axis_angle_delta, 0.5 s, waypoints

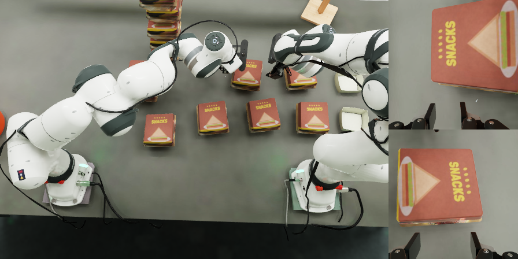R 466 -343 129, 16 34 -93, 97 -21 9, 64. L 502 -163 122, 35 -26 -90, -92 7 -38, 34. Camera -222 -20 1242, 33 1 -94, 3 -100 0

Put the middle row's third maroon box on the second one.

right position: 0.2 0.4 -4.7; rotation: -0.56 -0.12 -0.82 0.1; gripper: 6.4
left position: -0.2 0.1 -3.9; rotation: -0.18 0.98 -0.09 0.3; gripper: 3.4
